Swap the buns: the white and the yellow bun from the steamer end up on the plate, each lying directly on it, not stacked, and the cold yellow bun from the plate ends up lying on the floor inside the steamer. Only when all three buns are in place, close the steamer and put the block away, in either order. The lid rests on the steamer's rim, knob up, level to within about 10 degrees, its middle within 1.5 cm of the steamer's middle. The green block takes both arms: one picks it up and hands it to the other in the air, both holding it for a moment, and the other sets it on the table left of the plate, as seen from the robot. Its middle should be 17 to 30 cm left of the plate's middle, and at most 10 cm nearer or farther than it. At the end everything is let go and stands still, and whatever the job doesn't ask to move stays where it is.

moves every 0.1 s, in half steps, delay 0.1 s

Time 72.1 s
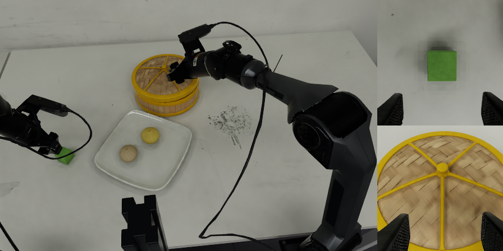C554 R499643403463566565583493555051 L411657352512597522592498460059

done
